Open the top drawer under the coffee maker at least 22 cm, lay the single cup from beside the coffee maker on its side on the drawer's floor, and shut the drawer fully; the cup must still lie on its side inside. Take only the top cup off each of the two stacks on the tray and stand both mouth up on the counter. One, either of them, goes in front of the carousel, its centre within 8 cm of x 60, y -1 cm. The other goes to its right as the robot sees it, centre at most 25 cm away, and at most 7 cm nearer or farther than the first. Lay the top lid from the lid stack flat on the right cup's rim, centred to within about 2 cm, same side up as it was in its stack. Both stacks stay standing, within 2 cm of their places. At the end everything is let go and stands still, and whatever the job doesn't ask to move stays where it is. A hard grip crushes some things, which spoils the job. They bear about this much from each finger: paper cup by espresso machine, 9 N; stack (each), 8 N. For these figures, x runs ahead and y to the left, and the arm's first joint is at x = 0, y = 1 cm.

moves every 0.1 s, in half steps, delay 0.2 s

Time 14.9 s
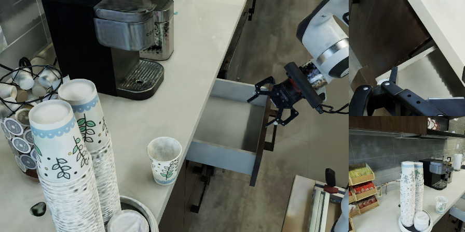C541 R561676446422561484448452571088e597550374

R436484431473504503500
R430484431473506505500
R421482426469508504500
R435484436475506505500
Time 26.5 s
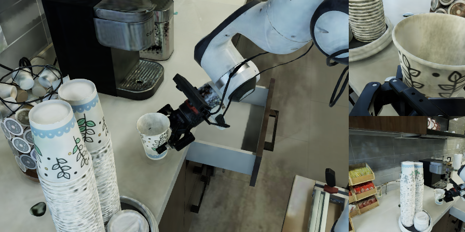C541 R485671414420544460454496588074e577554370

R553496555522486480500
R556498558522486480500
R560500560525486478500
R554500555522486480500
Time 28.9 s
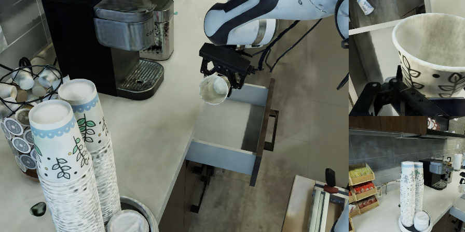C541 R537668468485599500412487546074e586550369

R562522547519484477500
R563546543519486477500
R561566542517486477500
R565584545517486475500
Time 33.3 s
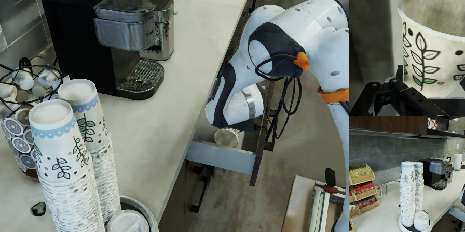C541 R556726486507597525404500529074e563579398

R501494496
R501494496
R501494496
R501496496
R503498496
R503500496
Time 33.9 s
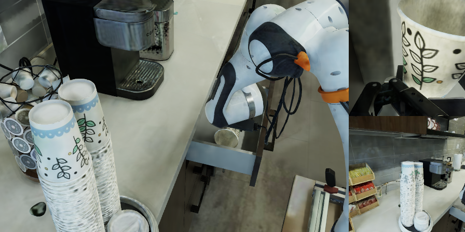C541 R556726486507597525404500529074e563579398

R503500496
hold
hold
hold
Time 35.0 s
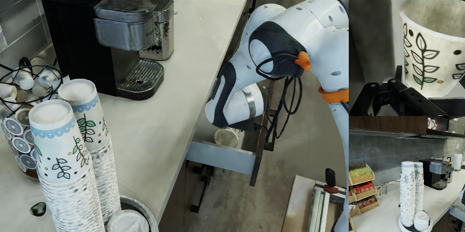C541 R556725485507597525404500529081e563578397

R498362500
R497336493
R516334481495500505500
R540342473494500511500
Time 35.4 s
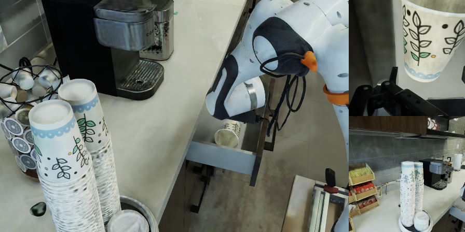C541 R556714487508596527404500529088e565572392

R567388468493500517500
R588428466494498519500
R598460466494496521500
R572480475495496517500
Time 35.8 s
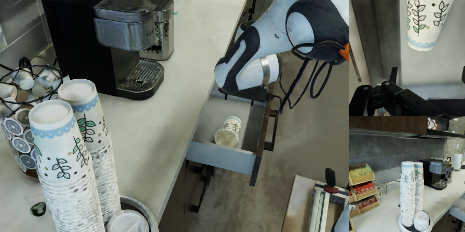C541 R561693485503597524405495529088e575559382

R567486480496494520500
R564490484496494522500
R574492484495494524500
R565490490499494518500
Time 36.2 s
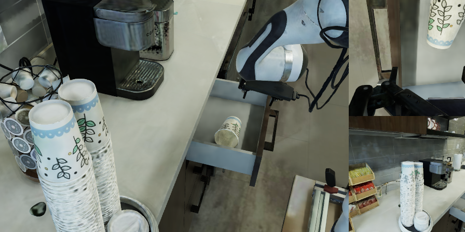C541 R574690481493598521405487529088e586554379

R569488491499494518500
R569486491498494520500
R578488489497496524500
R566488494498496520500
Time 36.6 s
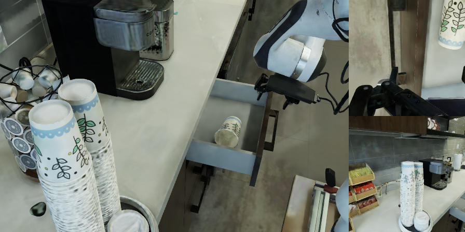C541 R586690477483597518406479528088e592553378

R572492496500496520500
R574498496500496520500
R584502496498496522500
R573500502499498516500
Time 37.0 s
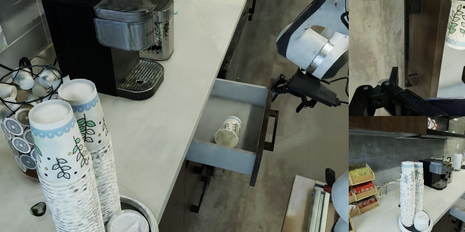C541 R596690474472595515409469527088e597552378

R566524509500498512500
R556552515500500510500
R554578517498498510500
R547572519497498506500
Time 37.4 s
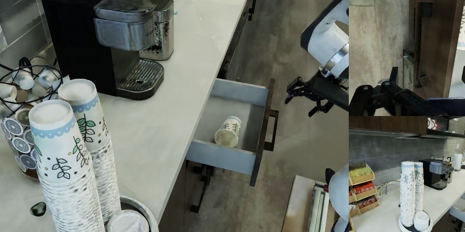C541 R605691470463592514412460527088e601552379

R538584526
R523592531
R512602533
R512590531
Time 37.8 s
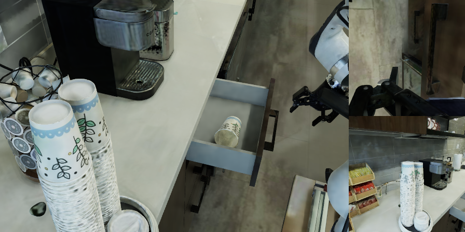C541 R610700469459590513414457527088e601556386

R517596530
R521602530
R523610531503502494500
R523596529503502494500
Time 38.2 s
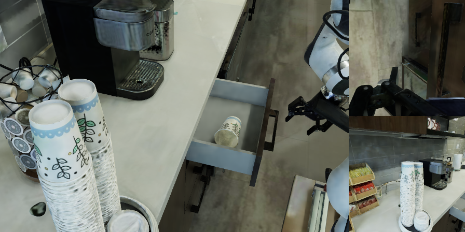C541 R608711469457590512414456526088e600562395

R512600533501502494500
R499600536501502494500
R499580536503502493500
R491562535503502493500
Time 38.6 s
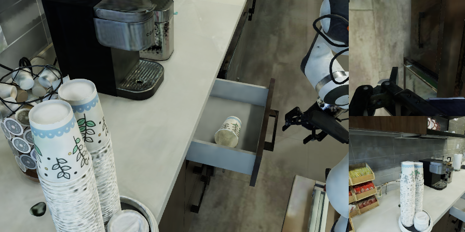C541 R607722469457589512415455526088e599569403

R487542536501502494500
R472526539503502494500
R455520544
R427518549
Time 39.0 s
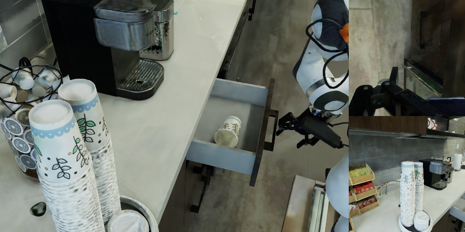C541 R604729471458590512414456526088e598574407

R406518553
R404518555
R400518556
R398518554
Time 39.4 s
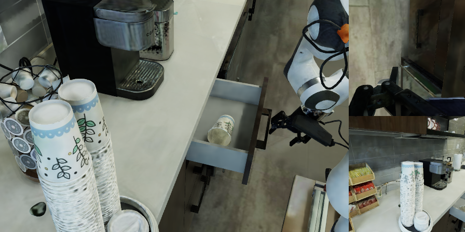C541 R597729474458590513413456524087e595574408

R404518553498506498500
R402518552498506498500
R402520552498506498500
R404520553498506498500
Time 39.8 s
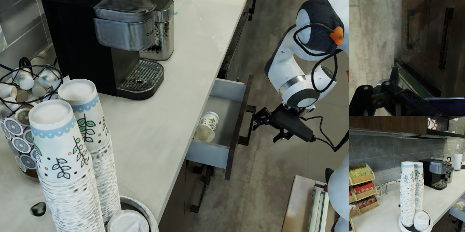C541 R582729479458590512413456524087e589576408

R402520554500506498500
R400520554500506498500
R402520554500506498500
R404520553500506498500
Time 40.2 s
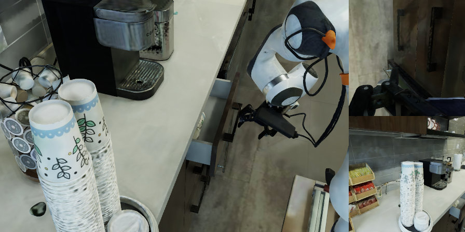C541 R569729483458590512413456524087e584578408

R413520550
R426520547
R445520540
R463520536499504496500
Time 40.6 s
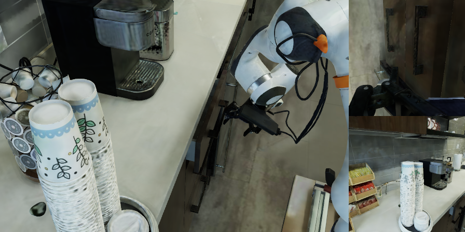C541 R556729487458590513414456525087e579580408

R475522532499504496500
R482522529499504496500
R482522529499504496500
R481522527499506496500
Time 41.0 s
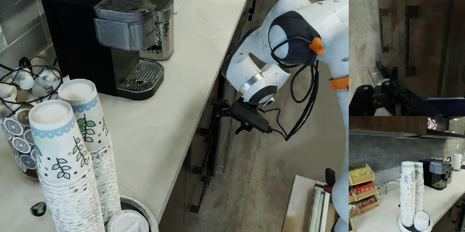C541 R550729489457590512414456524087e576582408

R476522528499506496500
R474522528501504496500
R474522528501504496500
R474522528501504496500
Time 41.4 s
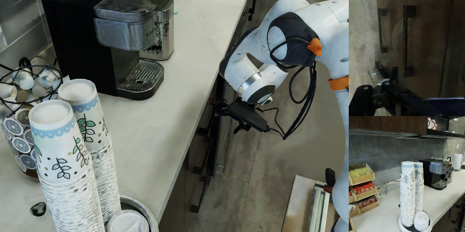C541 R548729490457590512414456525087e576583408

R474522528501504496500
R479522526501504496500
R481520525501504496500
R481520525499506496500
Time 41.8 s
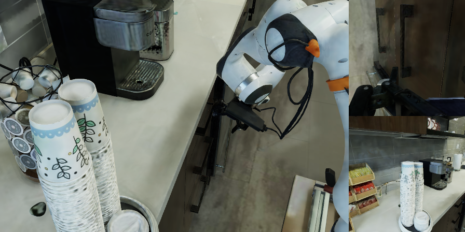C541 R547729491458590512414456524087e575583408

R481520525499506496500
R481520525501504496500
R481520525
R481520525
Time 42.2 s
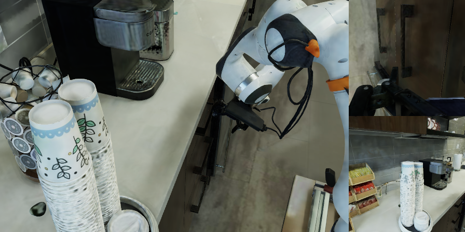C541 R547729491458590512414456525087e575583408

R481520525
R505506517498504498500
R531494508496504499500
R557480499494504501500
R558478497491504502500
R581456473485504505500
R595436453480502508500
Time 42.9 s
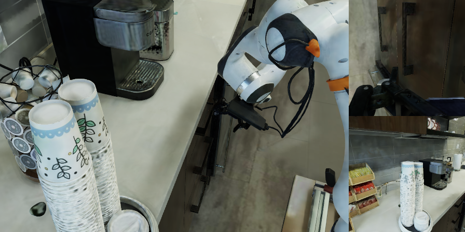C541 R549728491458590512414457525087e576582408

R574412423471502511500
R544392400467502514500
R495386387462502517500
R460388382460502517500
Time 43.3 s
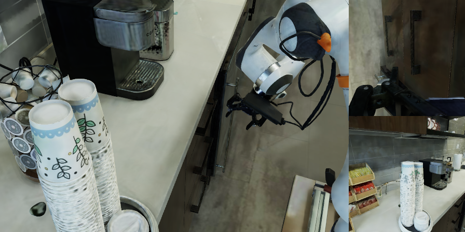C541 R560720486454589504415455529087e582575405

R441394383460504515500
R439400384459504512500
R438402388459502510500
R440404391459502510500
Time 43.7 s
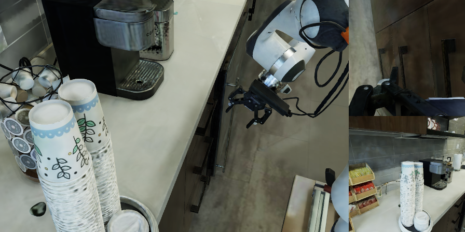C541 R553703470444582488421451537087e586564395

R441404395462502509500
R443404395462502509500
R443406397462502509500
R443406397462502509500
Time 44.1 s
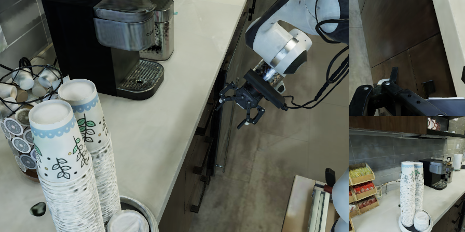C541 R541688454437572472425452545087e589558386

R442406399462502509500
R439406403462504509500
R435404404462506509500
R432404407462506509500
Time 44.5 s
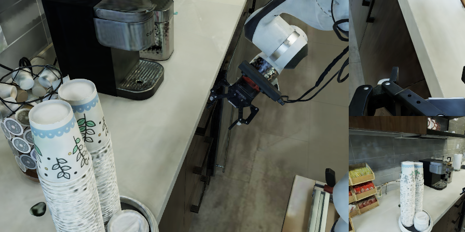C541 R531673438432560458428455552087e591553378

R430404407462506509500
R430404409462506509500
R430404409462506509500
R432404409462504509500
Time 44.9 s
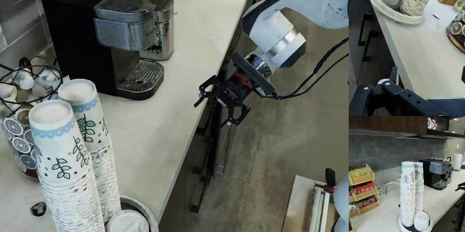C541 R520658422428545447431459560087e593550371

R432404409462504509500
R432406409460504508500
R430406411460504508500
R430406411460504508500
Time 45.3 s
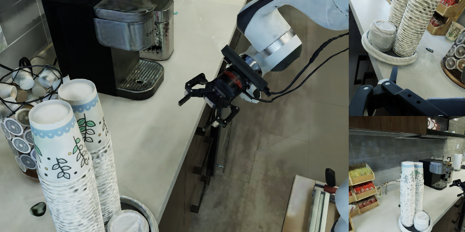C541 R508643407425527440434464566087e595548364

R427406415458504508500
R425406416457504510500
R420406421453502511500
R417408425451502511500
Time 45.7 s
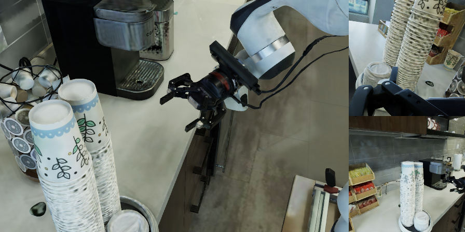C541 R497628392423508436437472572087e596546358

R413412432449500512500
R410416440449500512500
R408422448446500514500
R407428455446498514500
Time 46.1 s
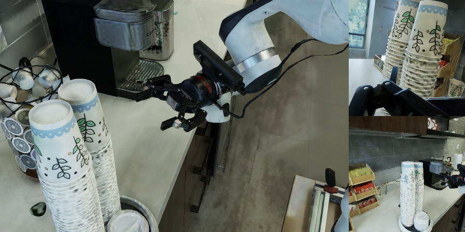C541 R484613379424485437439482577087e596546354

R433458477460498508500
R458486498473498501500
R477502516485498495500
R483506525489498494500
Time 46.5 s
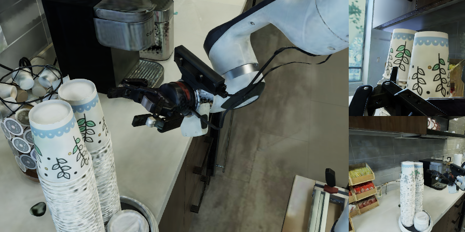C541 R474601369427464442441492580087e593546354

R485504524491498494500
R485504524491498494500
R486504522493498495500
R489504516495498495500
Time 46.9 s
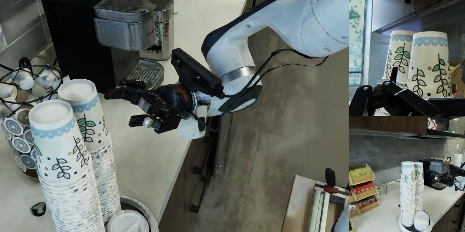C541 R473601369427463443440495580087e592547355

R492504509
R496502501
R499500496
R501500494
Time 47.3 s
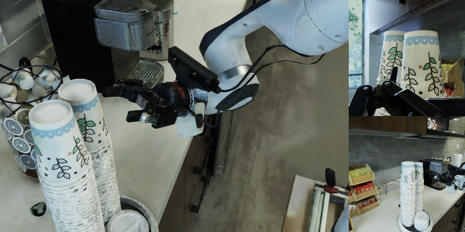C541 R471602372426463444440499580087e590547356

R503500494
R505500497
R505500497
R505500497
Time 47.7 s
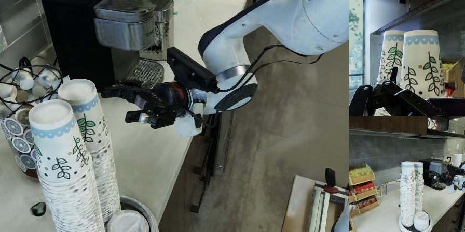C541 R471602372426463443439499580087e590547357

R505500497
R505500497
R505500497
R505500497
R505500497
R505500497
R505500497
R502500498
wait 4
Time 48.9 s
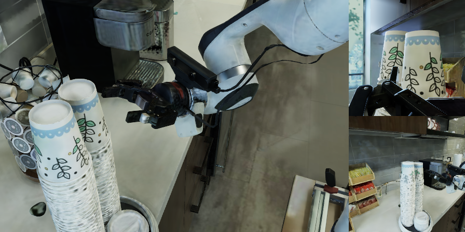C541 R471602372427463443439498579087e590547356

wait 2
R479488484
R461476470502500500500
R446466461
R447470467
R446472471
R449476480
R450480484
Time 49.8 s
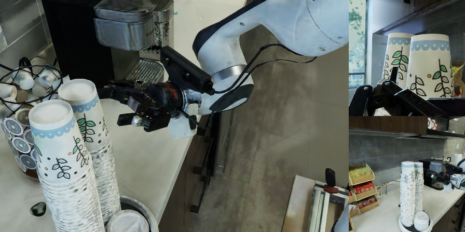C541 R467598366428463442438496579087e591547354

R452482487
R456484487
R459486490
R461486490
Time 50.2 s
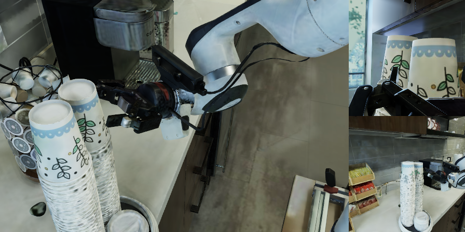C541 R463596363428463442438496579087e591547353

R463488493
R463488493
R465488493
R470490496
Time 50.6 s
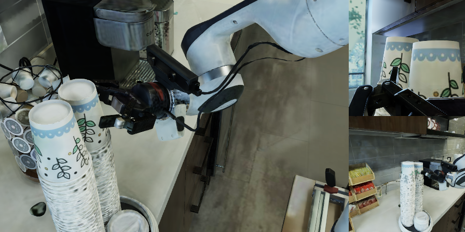C541 R461595361428463441439496579087e590547352

R474492499
R475494501
R477494504
R477494504
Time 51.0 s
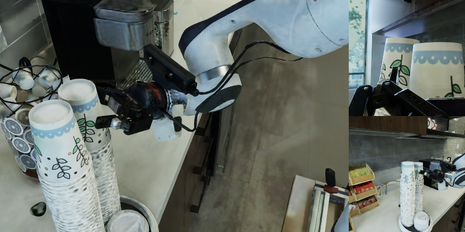C541 R460594360428463441438496579087e590547352

R479496502
R485498501
R491502502
R495504503
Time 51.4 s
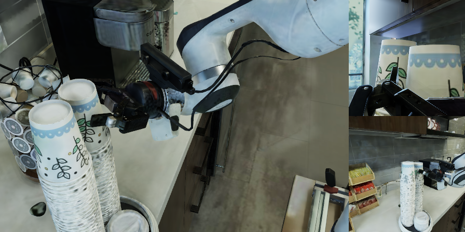C541 R458593360427463443439497579087e590547352

R497506504
R497506504
R499504504
hold
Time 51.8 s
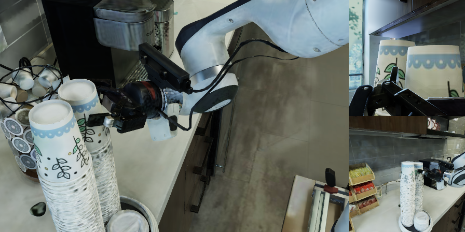C541 R457593360426463443439498580087e590547352

hold
hold
R504498501
R504498499
